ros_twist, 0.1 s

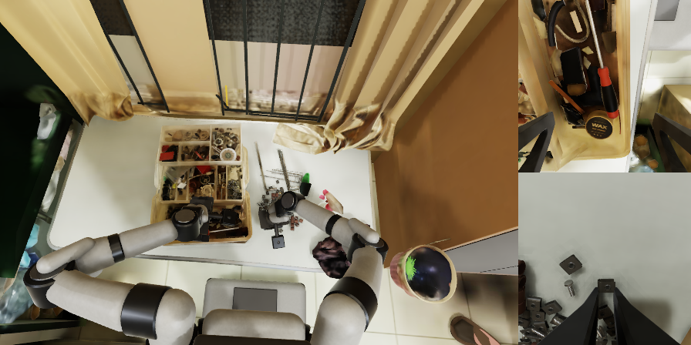R 369 -49 12, 0 -1 -100, -22 98 -1, 13. L 307 180 204, 1 0 -100, -100 0 -1, 89. Camera 63 1 1220, 39 1 -92, 6 -100 1

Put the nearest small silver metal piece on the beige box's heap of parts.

right_twist: {linear: {x: 0.003, y: 0.004, z: 0.108}, angular: {x: 0.00, y: 0.00, z: 0.00}}
right_gripper: {position: 0.009}
left_twist: {linear: {x: 0.000, y: 0.000, z: 0.000}, angular: {x: 0.00, y: 0.00, z: 0.00}}
left_gripper: {position: 0.089}
